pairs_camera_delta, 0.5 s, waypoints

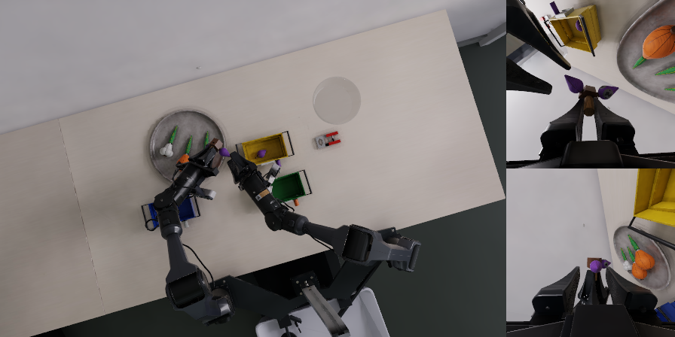R -60 -27 1306, -60 -77 21, -22 41 89, 46. L -133 -50 1304, 50 -72 48, -76 -11 64, 15. Camera 1481, 0 -4 -100

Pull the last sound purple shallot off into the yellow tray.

R: position x=-2 y=+0 z=-5 rotation rx=-0.5 ry=-1.2 rz=+0.1 grip=+1 | L: position x=+0 y=+0 z=+0 rotation rx=+0.0 ry=+0.0 rz=-0.1 grip=-15
